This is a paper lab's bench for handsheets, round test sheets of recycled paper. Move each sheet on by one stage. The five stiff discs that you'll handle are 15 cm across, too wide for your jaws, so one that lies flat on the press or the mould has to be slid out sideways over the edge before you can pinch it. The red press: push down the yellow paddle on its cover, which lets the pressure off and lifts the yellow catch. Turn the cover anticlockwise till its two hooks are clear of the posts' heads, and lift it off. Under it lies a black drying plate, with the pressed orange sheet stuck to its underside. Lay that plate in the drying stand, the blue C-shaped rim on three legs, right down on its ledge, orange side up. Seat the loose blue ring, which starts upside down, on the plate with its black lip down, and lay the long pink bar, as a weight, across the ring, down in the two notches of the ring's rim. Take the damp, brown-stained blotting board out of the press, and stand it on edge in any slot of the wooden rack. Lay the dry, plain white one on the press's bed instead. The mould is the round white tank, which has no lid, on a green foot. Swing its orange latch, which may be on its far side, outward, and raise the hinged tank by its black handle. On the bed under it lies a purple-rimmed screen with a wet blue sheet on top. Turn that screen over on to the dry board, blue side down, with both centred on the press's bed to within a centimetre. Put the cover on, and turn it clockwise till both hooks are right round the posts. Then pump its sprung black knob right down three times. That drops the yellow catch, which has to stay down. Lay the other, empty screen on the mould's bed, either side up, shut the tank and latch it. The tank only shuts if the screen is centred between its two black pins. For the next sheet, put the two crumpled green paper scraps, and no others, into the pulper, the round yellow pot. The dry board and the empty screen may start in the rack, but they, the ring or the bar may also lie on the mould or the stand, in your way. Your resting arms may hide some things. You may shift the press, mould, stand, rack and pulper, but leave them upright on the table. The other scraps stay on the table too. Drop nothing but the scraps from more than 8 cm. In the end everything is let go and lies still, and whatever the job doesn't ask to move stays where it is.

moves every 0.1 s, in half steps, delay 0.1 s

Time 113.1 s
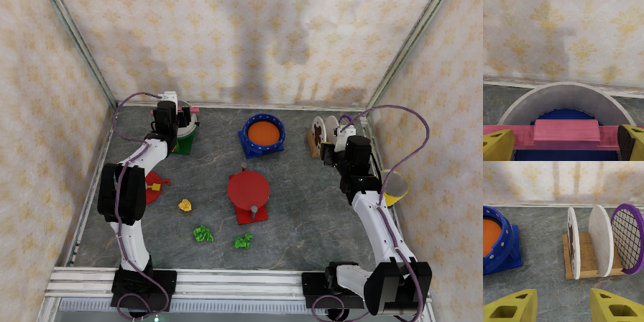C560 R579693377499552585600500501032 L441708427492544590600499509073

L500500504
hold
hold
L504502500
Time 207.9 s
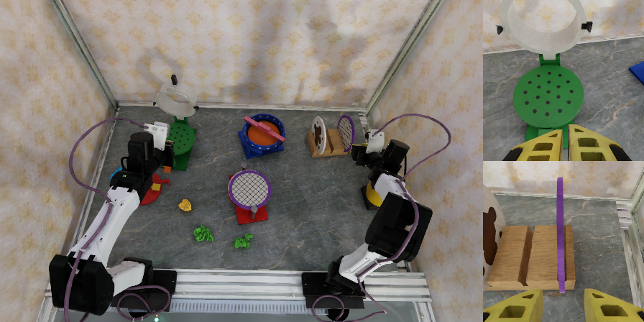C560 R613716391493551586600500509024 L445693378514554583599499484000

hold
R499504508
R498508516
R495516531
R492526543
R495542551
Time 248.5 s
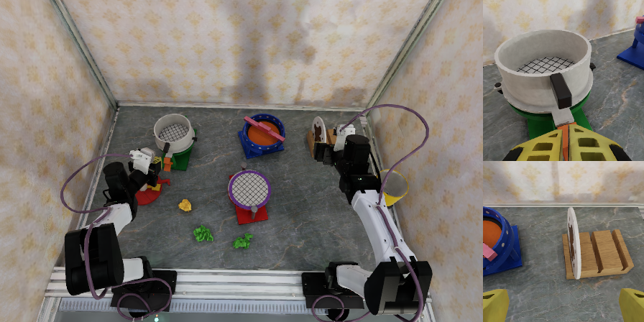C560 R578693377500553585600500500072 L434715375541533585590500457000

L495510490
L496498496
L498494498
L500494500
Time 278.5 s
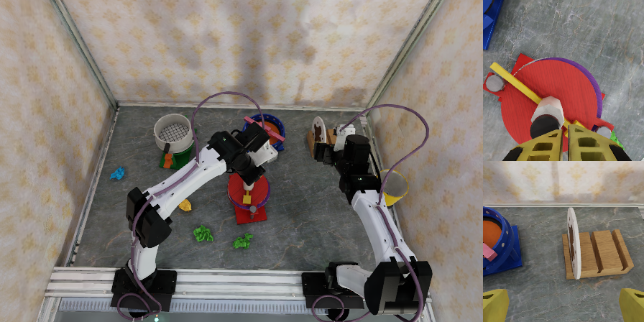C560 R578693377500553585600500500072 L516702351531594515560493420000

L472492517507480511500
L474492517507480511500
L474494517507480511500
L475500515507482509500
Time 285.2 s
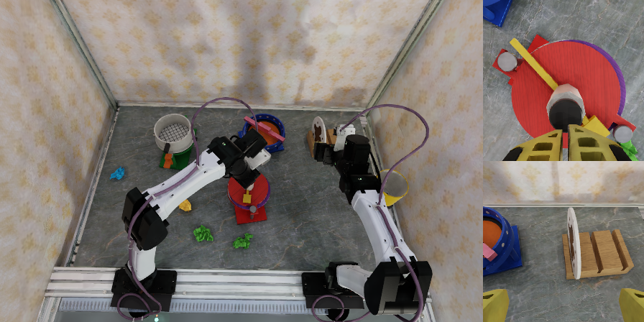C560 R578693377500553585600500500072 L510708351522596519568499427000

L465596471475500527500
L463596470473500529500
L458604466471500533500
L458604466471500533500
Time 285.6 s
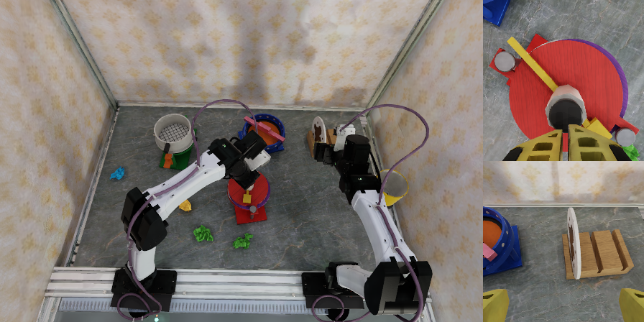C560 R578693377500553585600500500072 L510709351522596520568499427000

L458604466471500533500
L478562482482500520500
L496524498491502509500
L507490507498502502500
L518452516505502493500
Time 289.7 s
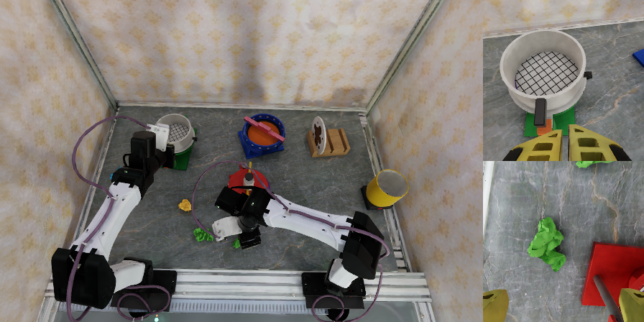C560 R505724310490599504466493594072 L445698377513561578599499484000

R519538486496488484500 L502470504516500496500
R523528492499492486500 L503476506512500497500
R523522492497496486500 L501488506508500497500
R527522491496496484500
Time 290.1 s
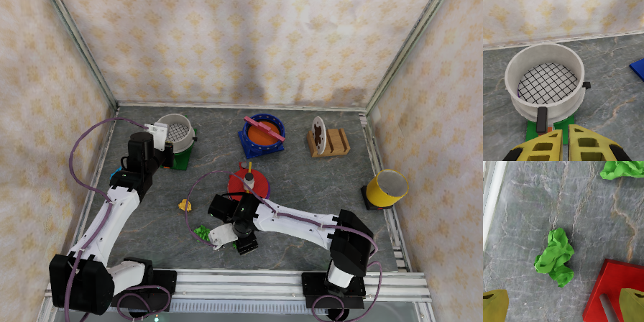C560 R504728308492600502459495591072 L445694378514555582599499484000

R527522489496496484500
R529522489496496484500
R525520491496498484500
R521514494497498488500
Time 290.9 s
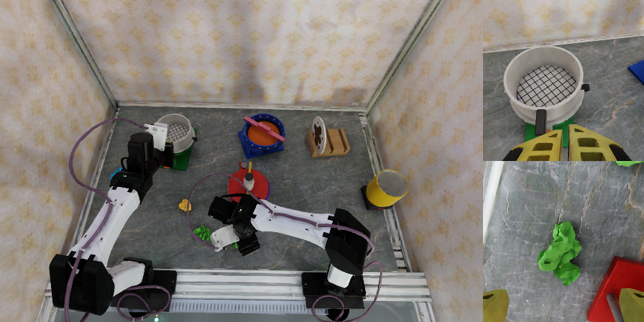C560 R506731308498600501458498591072 L445694378515554583599499483000

hold
hold
hold
hold
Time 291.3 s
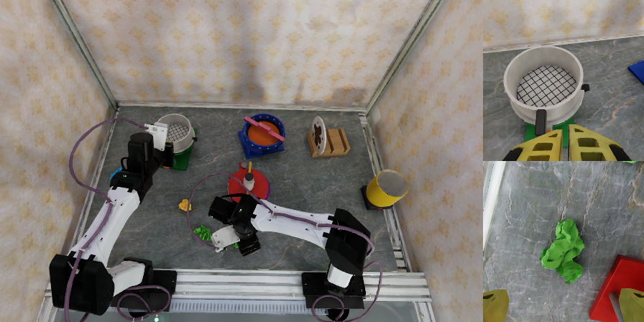C560 R507731307499600501458499591072 L445694378515554583599499483000

R498514498
R498528496
R496548496
R484560500
R476564504503500508500
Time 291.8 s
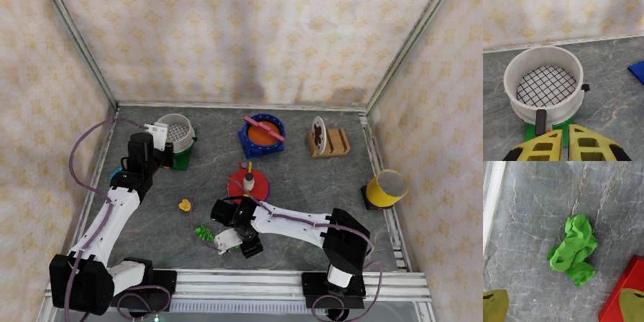C560 R510736306503600499458502591072 L445694378515554583599499483000

R471560507503500510500
R469548509505500512500
R469536507505500514500
R471522507505500514500
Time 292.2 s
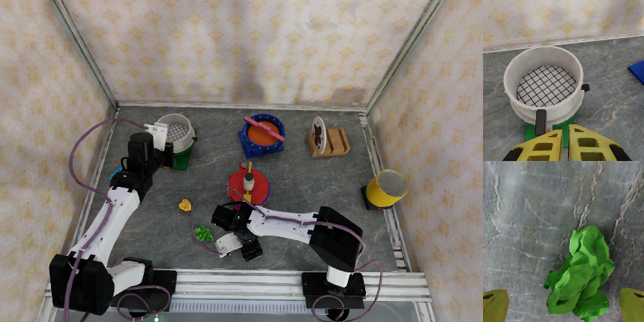C560 R510745306504600499457503590072 L445694378515554583599499483000

R471510507503500512500
R473504507503500510500
R476502504503500508500
R476500504503500508500
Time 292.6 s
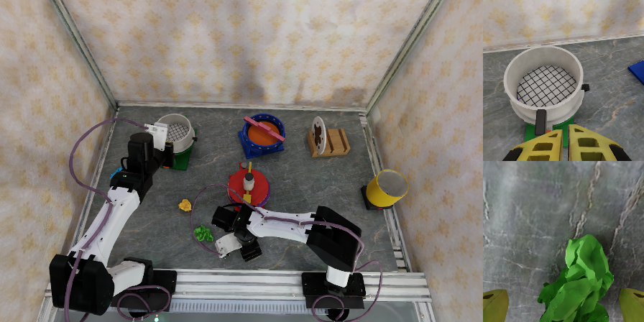C560 R510747306502600500457501590072 L445694378515554583599499483000

R476500504503500508500
R480500504503500508500
R484498504503502506500
R488496503
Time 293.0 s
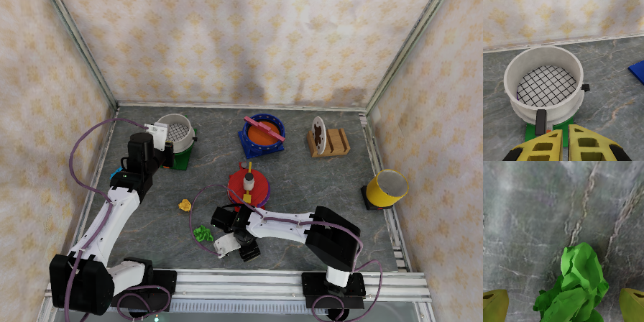C560 R508748306500600500457500590072 L445694378515554583599499483000

R494496503
R496496502
R496496502
R496496502
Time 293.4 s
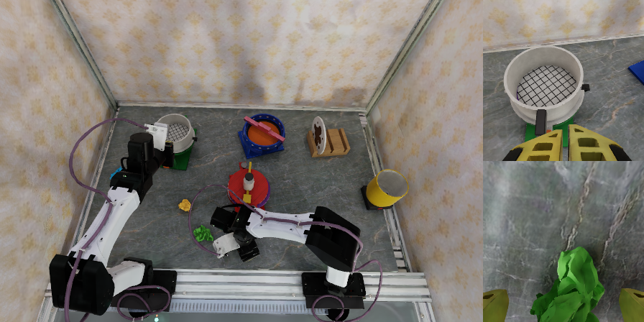C560 R507748306499600501457499590072 L445694378515554583599499483000

R496496502
hold
hold
hold
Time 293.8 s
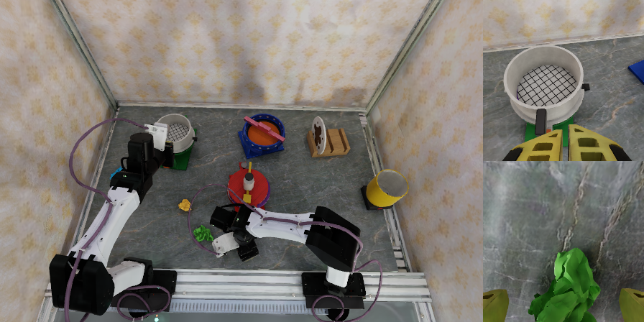C560 R507747307499600501458498591072 L445694378515554583599499483000

hold
R502500500500500500460
R502502500500498500460
R502480500500498500460
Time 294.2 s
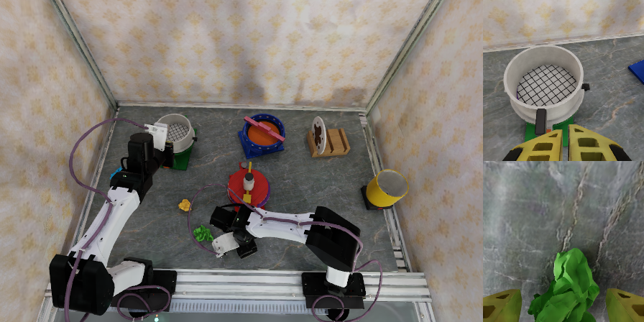C560 R507747307499600501458498591047 L445694378515554583599499483000

R502458500500498500460
R521422506502514500461
R545396511504528498461
R580396518508552497490
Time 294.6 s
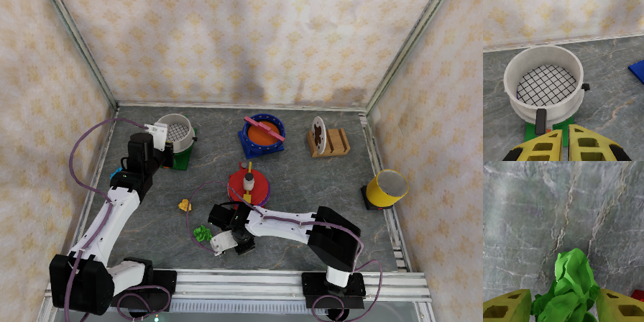C560 R506743307498600502460498591040 L445694378515554583599499483000

R608406529512572497490
R626432535513588493490
R638454532513594491490
R639468526513594489490
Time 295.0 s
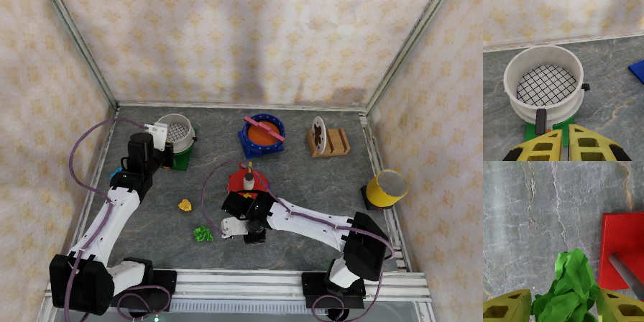C560 R516728313496600509492491599040 L445694378515554583599499483000

R637470526513596489490
R634468528515596492490
R632468529517596492490
R633470524519594492490
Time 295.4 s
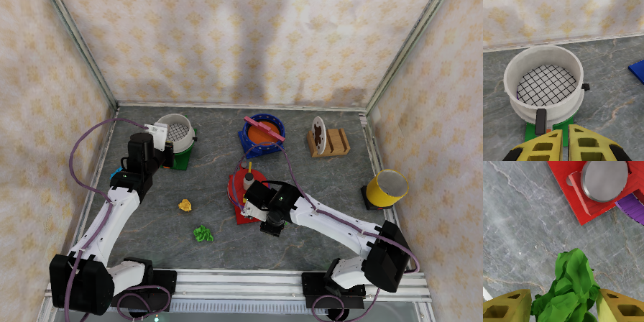C560 R533723319503599515538485591040 L445694378515554583599499483000

R631472523519594492490
R633474522519594492490
R633474522519594492490
R631474521521592492490
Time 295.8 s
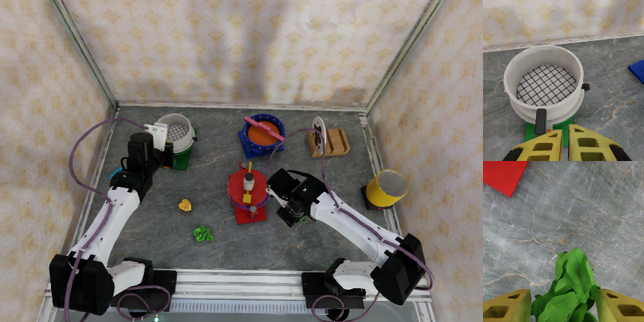C560 R549718326512597520576478561040 L445694378515554583599499483000

R628474517521592492490
R626472517523590492490
R625470519525590491490
R623466521529590491490
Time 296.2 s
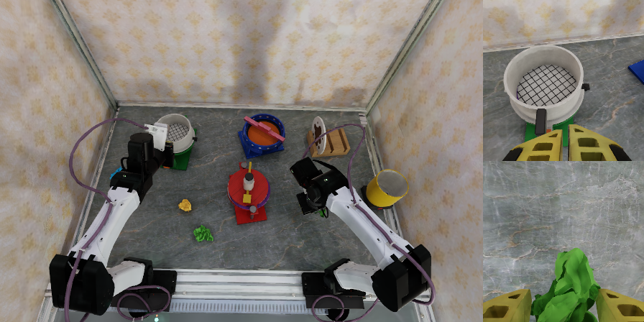C560 R567715332523595520595473518040 L445694378515554583599499483000

R619460524531588491490
R618456528533588489490
R618458530535588488490
R618464532533588487490
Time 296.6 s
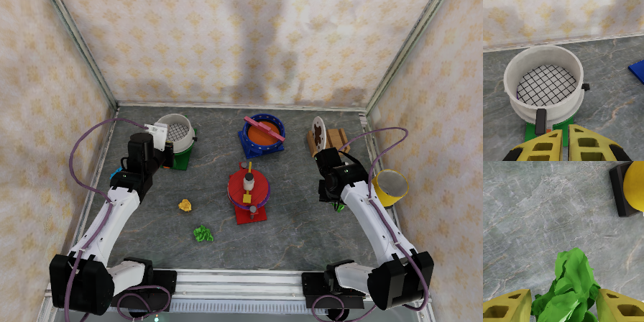C560 R584711337534592519591472470040 L445694378515554583599499483000

R616468532533588487490
R616468534535588484490
R616466536538588482490
R619466538540590480490
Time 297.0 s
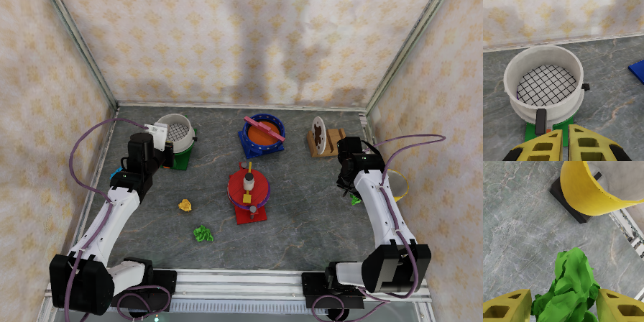C560 R601708342544589512568475431040 L445694378515554583599499483000

R621466538540590478490
R620470536540590476490
R622472534540590474490
R614494528538584474490
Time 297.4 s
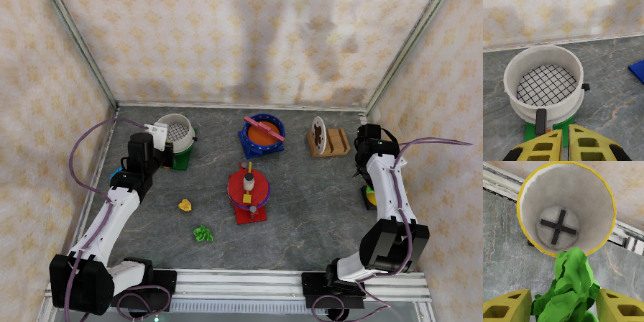C560 R618705349554584503529485406040 L445694378515554583599499483000

R605512523536578474490
R573528510524554477490
R547532505516532482490
R528516501512516485490
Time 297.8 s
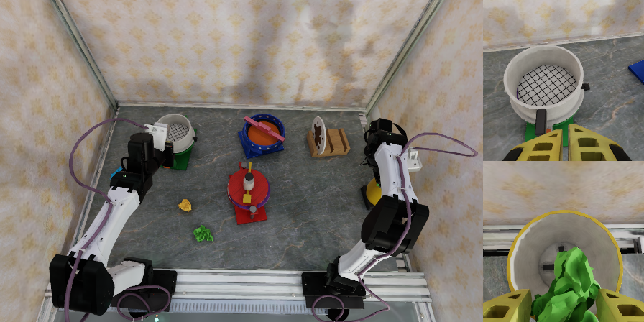C560 R631708353559580495496497400040 L445694378515554583599499483000

R519512494507510489490
R517506490503508490490
R517500488501506492490
R517500486499506492490
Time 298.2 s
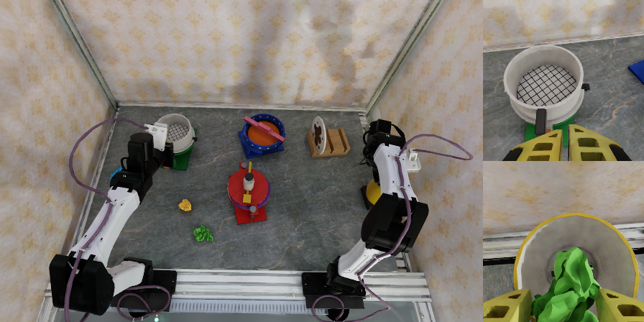C560 R632710354561579496492502400040 L445694378515554583599499483000

R516500484497504492490
R515498486497504492490
R509496491497502494490
R506492495
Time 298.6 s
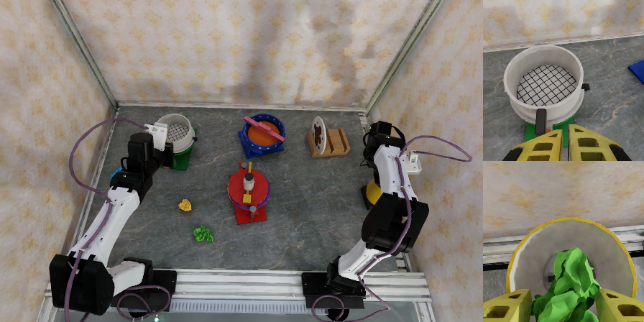C560 R633711353562578494490501400040 L445694378515554583599499483000

R504494498
R502496498
hold
hold
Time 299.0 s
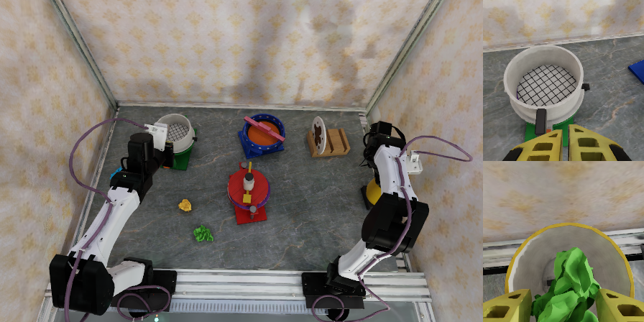C560 R634711353563577494490500401040 L445694378515554583599499483000

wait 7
R498498500502500500524
R498498500502500500524
R498500500500500500521
hold
R496478500
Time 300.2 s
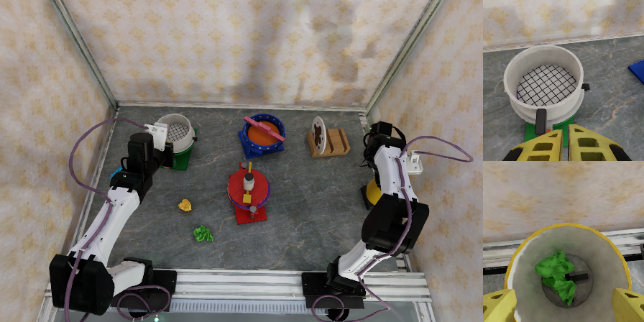C560 R634710352563577494490501401062 L445694378515554583599499483000

R494456501500498500500
R451444495493476507500
R408442485485454512500
R366462472476432517505
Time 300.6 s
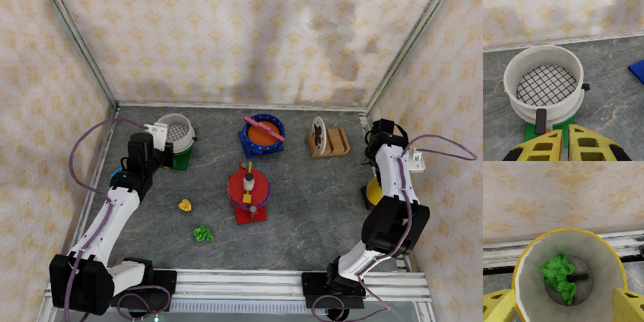C560 R632705352564577497493501400062 L445694378515554583599499483000

R344488466468422521505
R341520458458418522500
R345534458456418521500
R345536458456416521500
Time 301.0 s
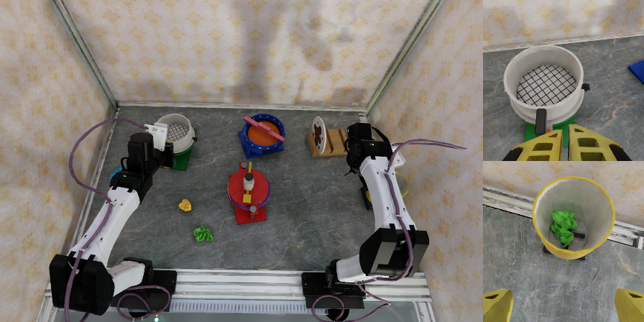C560 R609700349558580513531493405066 L445694378515554583599499483000

R345532456458418518500
R347528456459418516500
R346532454459418514500
R350534449459418512505
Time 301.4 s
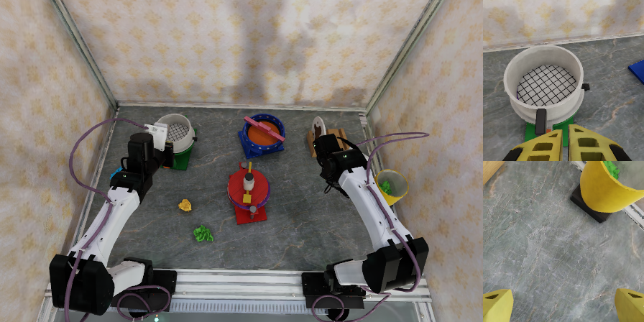C560 R585703345546586523569483430066 L445694378515554583599499483000

R352532447459418510505
R352532447459418508500
R354532447458418506500
R352534451460418504500
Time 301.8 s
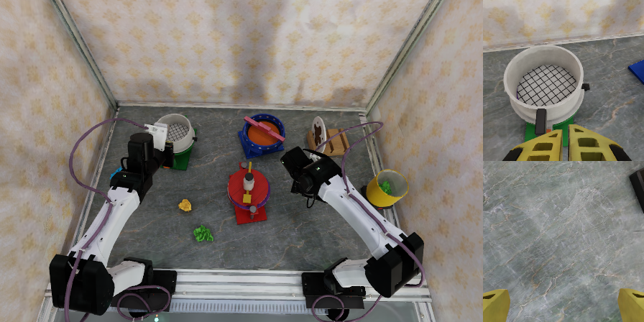C560 R561706339531591528592478468071 L445694378515554583599499483000

R347532456462416504500
R345528458464416504500
R343528458464414504500
R341530458466414504506
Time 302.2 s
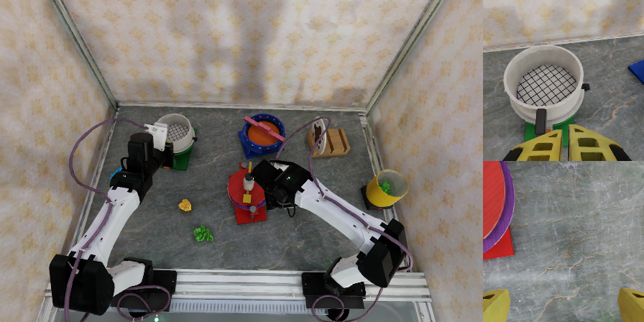C560 R539710333520594526596476513071 L445694378515554583599499483000

R339532458466412504506
R337532459468412503500
R335534457468412503500
R336536455470410503500
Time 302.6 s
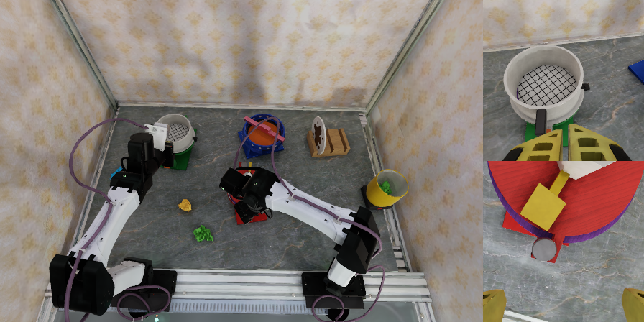C560 R516713327511597521581479554076 L445694378515554583599499483000

R338540450468410503500
R344544448468410501500
R346546446468408499500
R359560440468410497500
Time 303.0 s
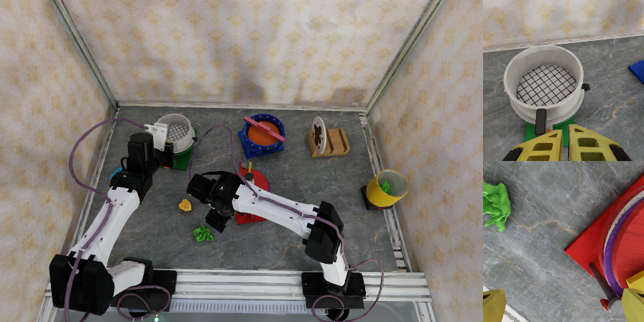C560 R491717324501599516551486585076 L445694378515554583599499483000

R371572437467412493500
R420582442471434491500
R461584450477456490500
R495564456479476490500
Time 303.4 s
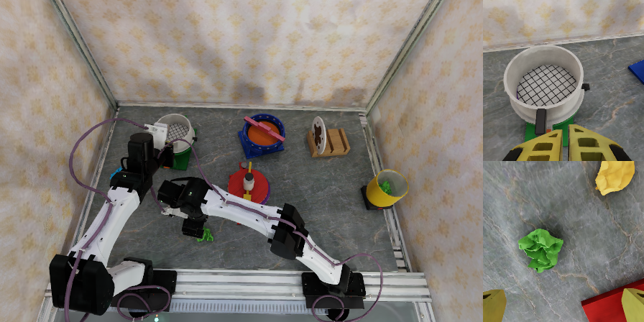C560 R472724320496599509517491598076 L445694378515554583599499483000

R493544467483486496500
R485530471486490499500
R485528471486492499500
R487528471486494499500
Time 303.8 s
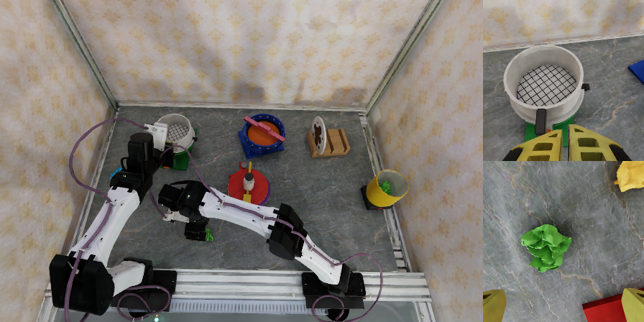C560 R473727319499600507511493599076 L445694378515554583599499483000

R487528471486494499500
R489528473488496499500
R492524481490496497500
R495518488494498499500
